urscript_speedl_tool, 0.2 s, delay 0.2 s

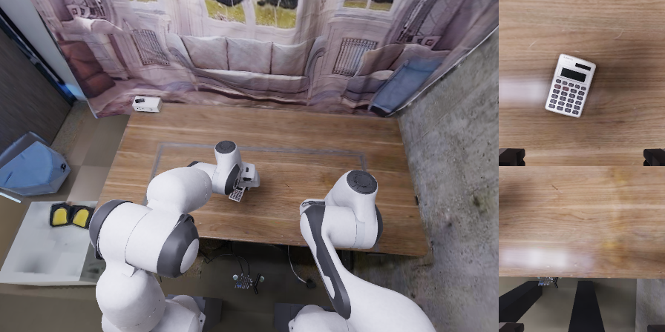R 260 827 245, 0 100 0, 100 0 -7, 78. L -50 1017 428, 10 99 -11, 99 -10 -6, 77. Camera 1149, 0 89 46, 100 0 0

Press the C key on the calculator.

speedl(in_tool([0.000, 0.000, 0.000, 0.00, 0.00, 0.00]), a=5) # right
rq_move(1) # right
speedl(in_tool([-0.003, 0.001, -0.003, 0.00, 0.00, 0.00]), a=5) # left
rq_move(0) # left
